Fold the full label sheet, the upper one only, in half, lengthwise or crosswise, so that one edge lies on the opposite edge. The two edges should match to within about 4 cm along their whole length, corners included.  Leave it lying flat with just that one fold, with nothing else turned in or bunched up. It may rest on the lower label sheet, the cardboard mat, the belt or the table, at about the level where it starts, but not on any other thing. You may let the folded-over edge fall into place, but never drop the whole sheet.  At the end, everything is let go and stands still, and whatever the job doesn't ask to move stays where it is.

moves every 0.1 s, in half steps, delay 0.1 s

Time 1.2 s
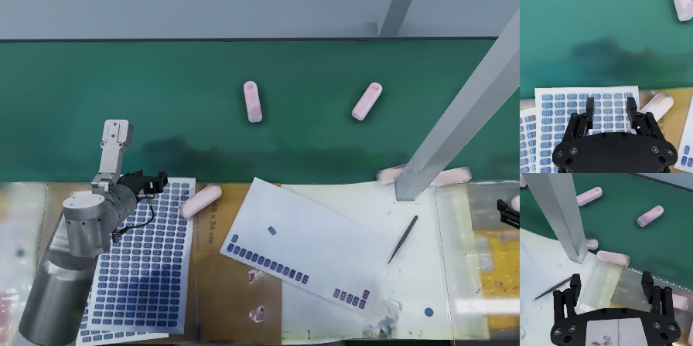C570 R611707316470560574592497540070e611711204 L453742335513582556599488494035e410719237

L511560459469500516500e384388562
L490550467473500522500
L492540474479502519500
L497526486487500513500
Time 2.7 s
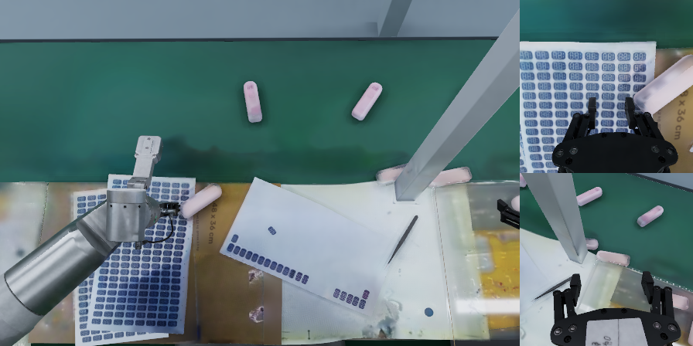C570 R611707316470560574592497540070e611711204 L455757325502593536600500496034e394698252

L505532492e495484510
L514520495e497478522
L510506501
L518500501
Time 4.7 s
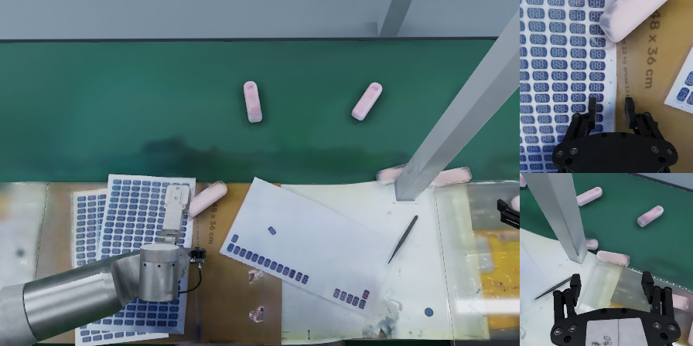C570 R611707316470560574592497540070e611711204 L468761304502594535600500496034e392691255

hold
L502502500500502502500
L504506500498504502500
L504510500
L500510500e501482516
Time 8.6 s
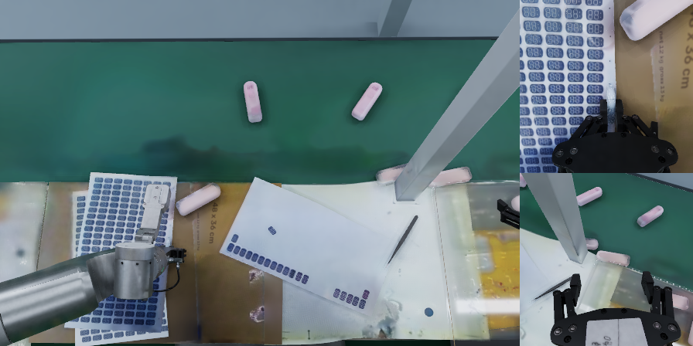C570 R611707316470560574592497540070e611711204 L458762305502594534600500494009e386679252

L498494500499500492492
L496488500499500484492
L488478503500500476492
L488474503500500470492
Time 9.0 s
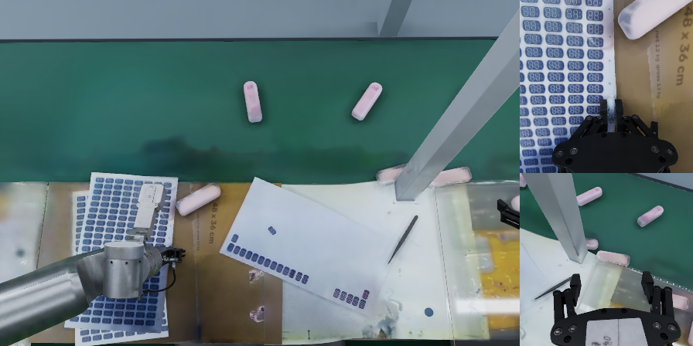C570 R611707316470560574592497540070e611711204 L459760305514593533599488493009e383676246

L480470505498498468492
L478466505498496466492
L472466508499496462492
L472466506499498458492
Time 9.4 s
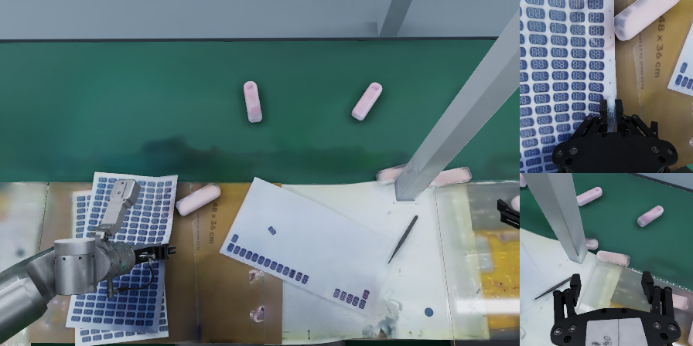C570 R611707316470560574592497540070e611711204 L457753305539586532592461493009e378668233

L462470504497496460492
L460472505495496460492
L458474505496496462492
L454478505496496464492
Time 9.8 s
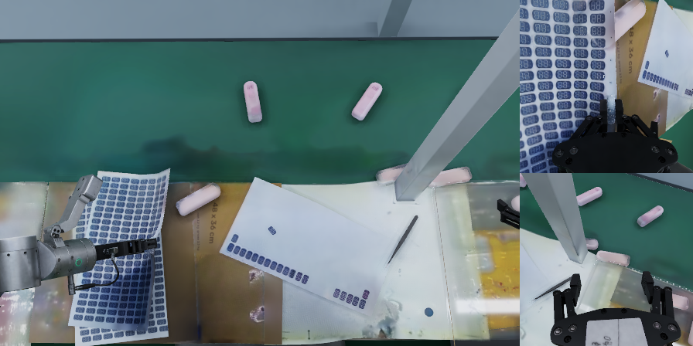C570 R611707316470560574592497540070e611711204 L452745306564570530575434494009e377663223

L450480503496498468492
L444482504496498470492
L438486504498496474492
L432492504497496478492
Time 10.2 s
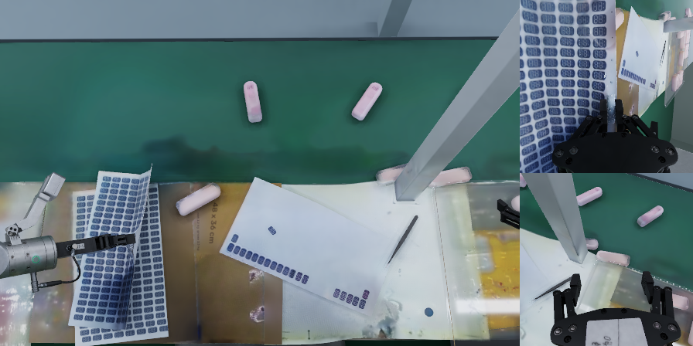C570 R611707316470560574592497540070e611711204 L442740306579553530557418495009e377663222

L426500505497498484492
L424506507499498488492
L424518507498498494492
L424526505
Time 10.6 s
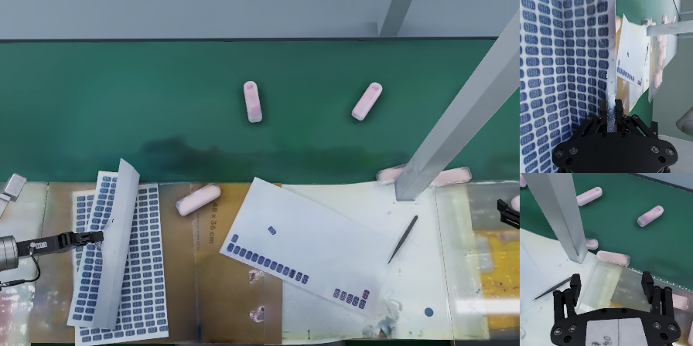C570 R611707316470560574592497540070e611711204 L427740307584546529549413496009e377664224

L432534504
L438542504
L450544503
L458544505500498504492
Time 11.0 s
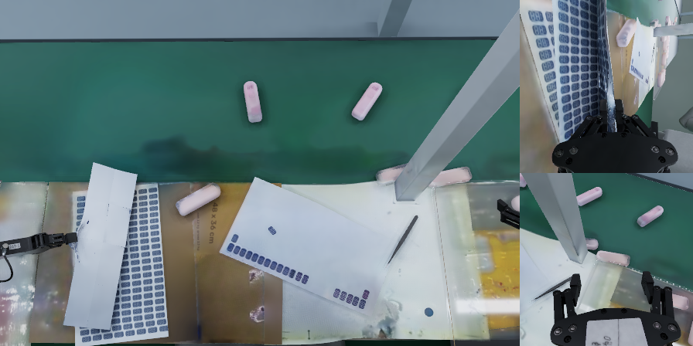C570 R611707316470560574592497540070e611711204 L414746308584546529549413496009e378668229

L470538502
L480532499
L488524499
L492516499
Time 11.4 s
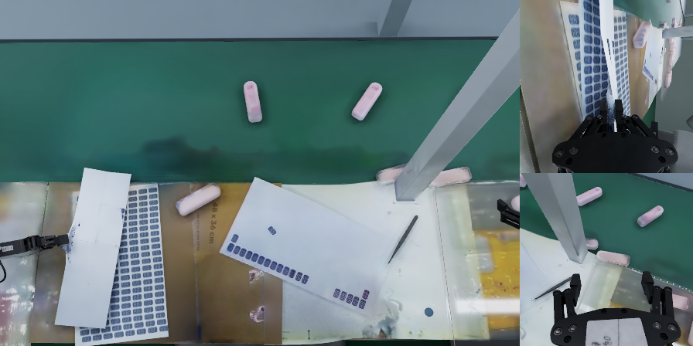C570 R611707316470560574592497540070e611711204 L410753308583547530550414496009e378671232

L496508500
L500504500
hold
hold
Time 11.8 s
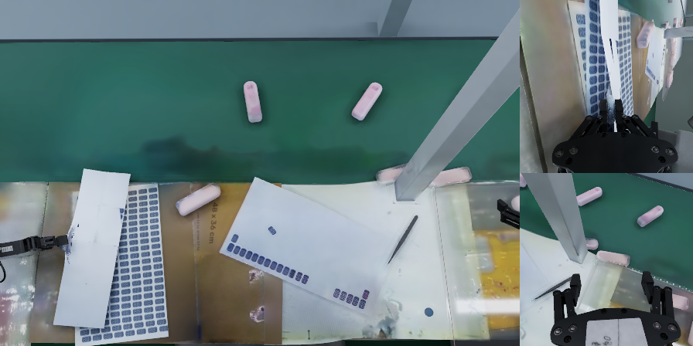C570 R611707316470560574592497540070e611711204 L409753308583547530550414497009e379672233

L500502498500500500517
L500502498500500500517
L500502500498500500513
hold
hold
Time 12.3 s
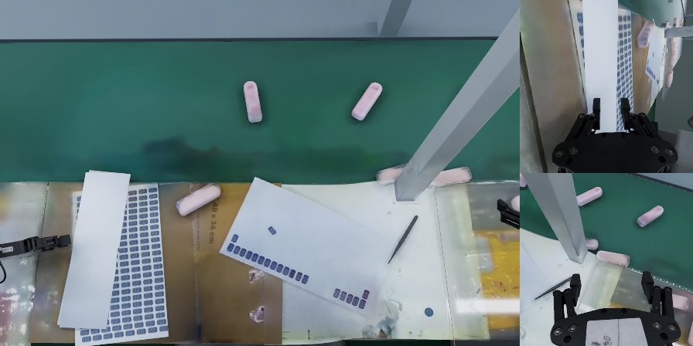C570 R611707316470560574592497540070e611711204 L410754308583547530550413497024e379672233

hold
hold
L486498501500500504511
L474496502501500508511
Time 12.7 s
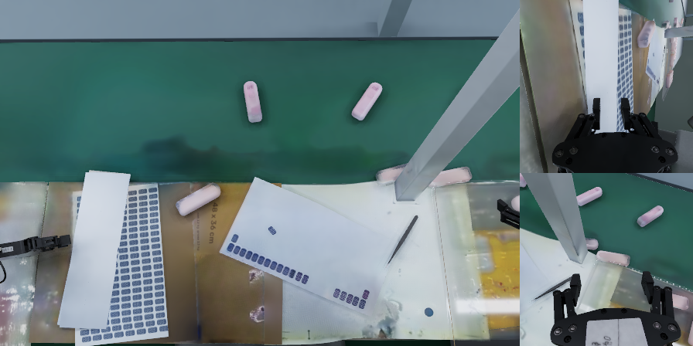C570 R611707316470560574592497540070e611711204 L409754308583548529551414497028e379671233

L462480504503500514517
L458468505503500516512
L464448508503500518518
L474436506503500518512
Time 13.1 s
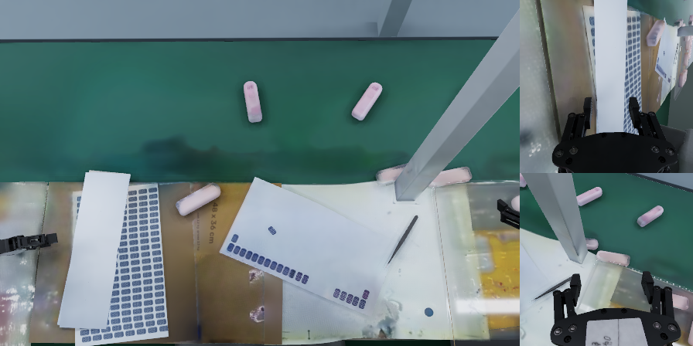C570 R611707316470560574592497540070e611711204 L401749308576558529561421497049e378668229

L484438507505500514507
L490454505503500510500
L498474504
L500488504
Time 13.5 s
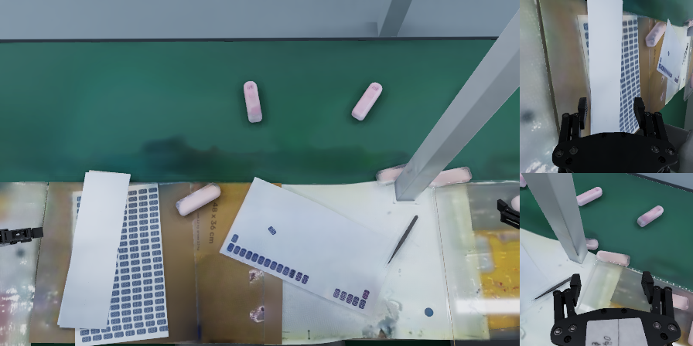C570 R611707316470560574592497540070e611711204 L398740309572563530567426496056e377664224

hold
hold
hold
hold
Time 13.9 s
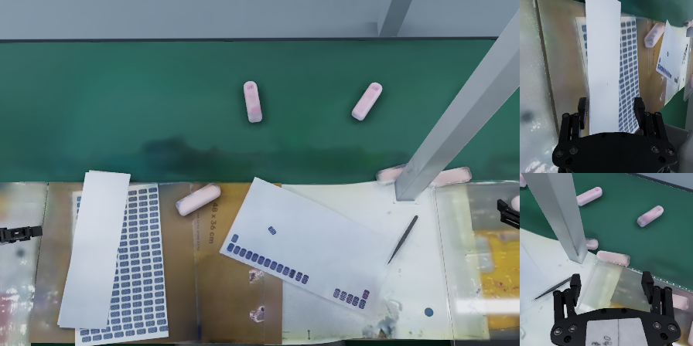C570 R611707316470560574592497540070e611711204 L398740309572563530567426496056e377664224

hold
hold
hold
hold
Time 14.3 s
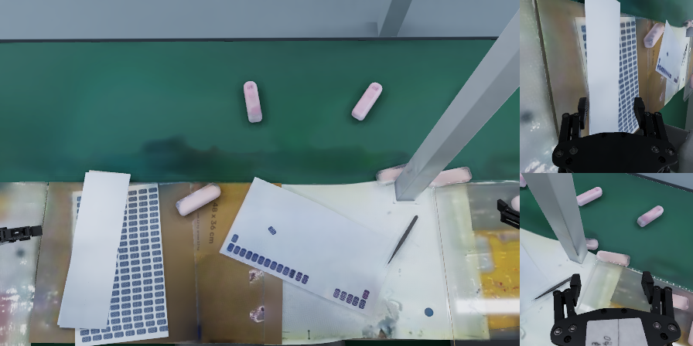C570 R611707316470560574592497540070e611711204 L398740309572563530567426496056e377664224

hold
hold
hold
hold
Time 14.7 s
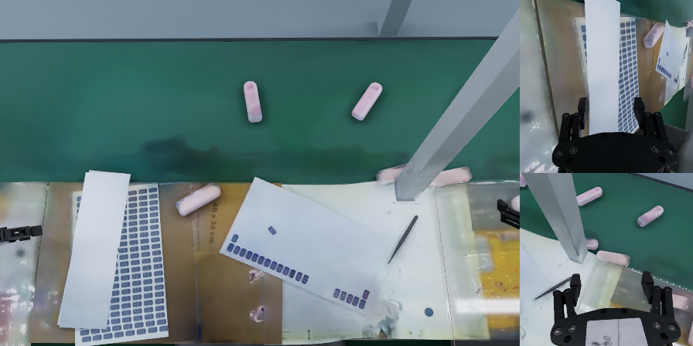C570 R611707316470560574592497540070e611711204 L398740309572563530567426496056e377664224

done
